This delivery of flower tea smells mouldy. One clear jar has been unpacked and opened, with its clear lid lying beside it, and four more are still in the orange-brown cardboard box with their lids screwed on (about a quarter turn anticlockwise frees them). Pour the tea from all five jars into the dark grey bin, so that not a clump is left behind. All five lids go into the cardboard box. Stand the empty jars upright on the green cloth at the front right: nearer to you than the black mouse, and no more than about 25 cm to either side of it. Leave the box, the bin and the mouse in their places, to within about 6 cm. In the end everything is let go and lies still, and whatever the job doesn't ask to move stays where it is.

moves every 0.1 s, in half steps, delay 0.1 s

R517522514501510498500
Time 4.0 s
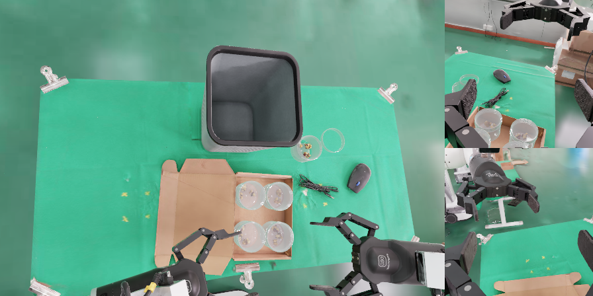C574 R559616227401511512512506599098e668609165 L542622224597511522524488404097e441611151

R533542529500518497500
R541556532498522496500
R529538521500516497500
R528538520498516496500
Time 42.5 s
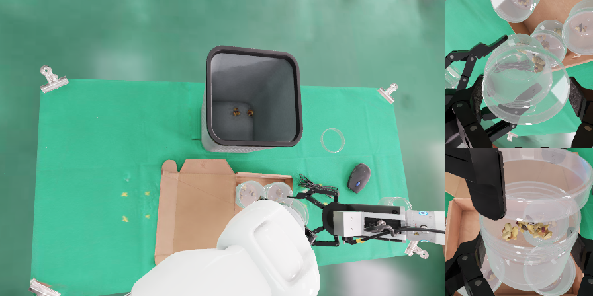C574 R576670240430571507505494600080e666591185 L572657240545589501429536560084e482565209

L482496502
L483496503
L489498502
L496498502
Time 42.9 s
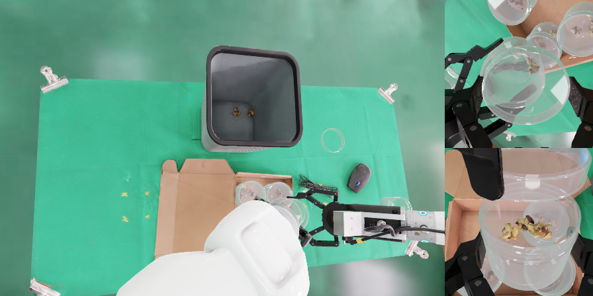C574 R576670240430571507505494600080e666591185 L570657240545589501428536560084e480565209

hold
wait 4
R517484500 L499500502522540501490
R534468500499502502490 L499500502543582501490
R551456512497512508490 L498502499543586501490
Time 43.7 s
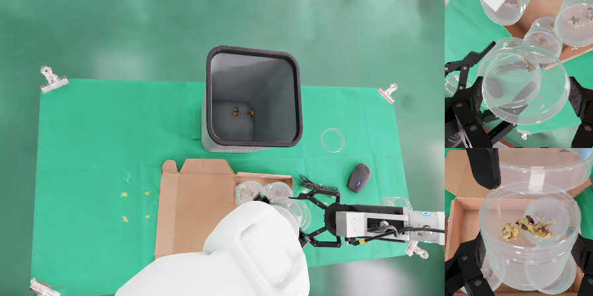C574 R578669240430571507505495600080e667590185 L570656240545589501443528578084e480565209

R559454517495518514490 L497504498538576502490
R551466514495516511490 L498504499529556501490
R531468515493516513490 L497532488514534505490
R515458520494516515490 L490560476503520510490
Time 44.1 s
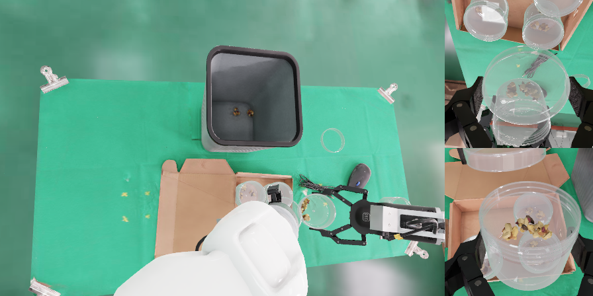C574 R588660243425565513515499599080e670587181 L569657240545589502488504599084e480567209

R514456525492518514490 L488572472501518513490
R500450527492518514490 L491572471502518511490
R487442532493518517490 L492572470502518511490
R481440533496518517490 L490570469500518510490
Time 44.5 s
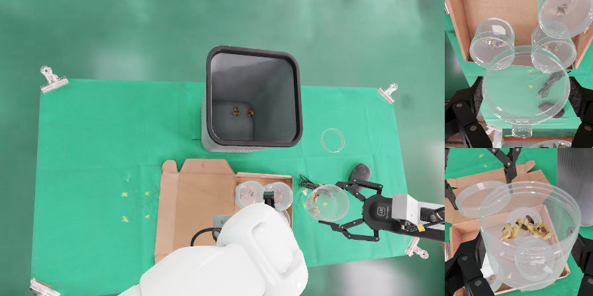C574 R589651248421558519528506596080e671587179 L567670236538593499500502600084e483572210

R475444531496518517490e513486482 L494568471501518508490
R470446532497516515490e512486484 L493568475501516508490
R468446534495516514490 L491568474500516510490
R479464522499510509490 L497542483501510506490
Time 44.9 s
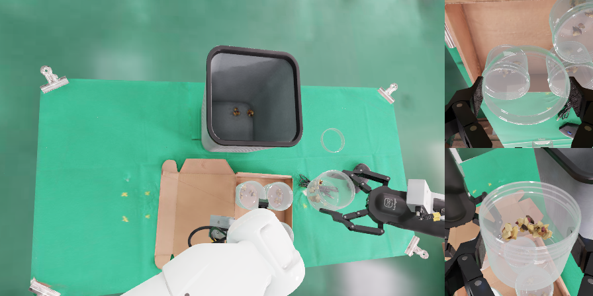C574 R583640255417549527539514591080e673585176 L565683231531595496512501599084e486578210

R475468521499508509490 L500532490
R465462532495512514490 L499536492500504503490
R453450538496514517490 L493546490499504504490
R470472521499508509490 L499528492
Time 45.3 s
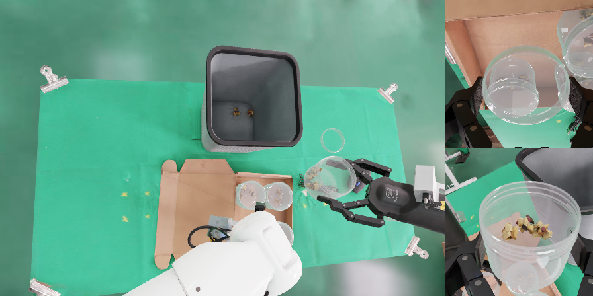C574 R578631261416543534545520587080e673585176 L564690230529596495516500599084e488581210

R469478522499508509490 L501524496
R462474536496512512490 L500530497
R450464543497512515490 L498538496
R465478524499506509490 L499524494
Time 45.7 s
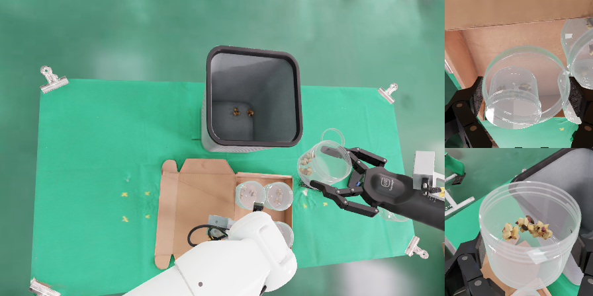C574 R571625268416537540550525583080e673586176 L565695229529596495516500599084e489584210

R464486526499506509490 L499524494
R456484540495510514490 L499530494
R445480546496512517490 L497538493
R463488525499506509490 L499524494
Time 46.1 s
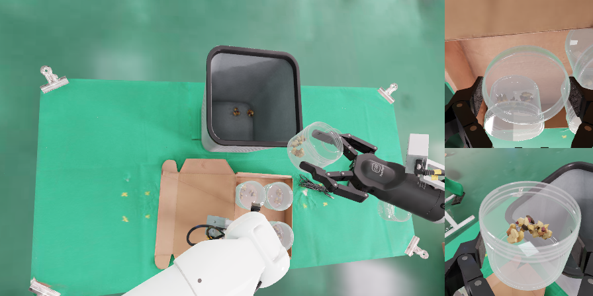C574 R564621276416531545554531578080e671589179 L564700229529596495516500599084e489587209

R464492526499506509490 L499522487
R457488543498510513490 L497526483
R443486548498510516490 L495532477
R461494524499504509490 L493522485
